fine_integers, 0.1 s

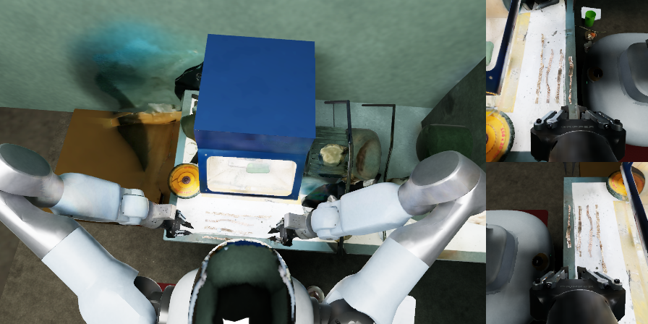R 257 -88 112, 0 47 -88, 100 0 0, 16. L 254 182 110, 0 -46 -89, -100 1 0, 17. Camera 17 8 1299, 39 1 -92, 7 -100 2
25693,-8809,11202,-19539,-19442,-4863,1624,25440,18191,11025,19471,-19624,4794,1674

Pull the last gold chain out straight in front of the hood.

25471,-8812,11301,-19545,-19418,-4826,1722,25484,18056,11322,19443,-19553,4836,1729
